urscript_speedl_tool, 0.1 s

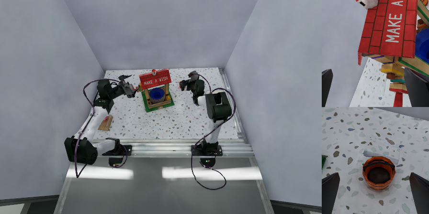R 160 810 707, -35 13 93, 93 -2 36, 84. L -204 631 557, 77 12 63, 37 71 -59, 85. Camera 932, -4 86 51, 100 5 0

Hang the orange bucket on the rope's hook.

speedl(in_tool([-0.157, 0.012, 0.045, -0.03, -0.16, 0.09]), a=5) # right
rq_move(1) # right
speedl(in_tool([0.000, 0.000, 0.000, 0.00, 0.00, 0.00]), a=5) # left
rq_move(0) # left
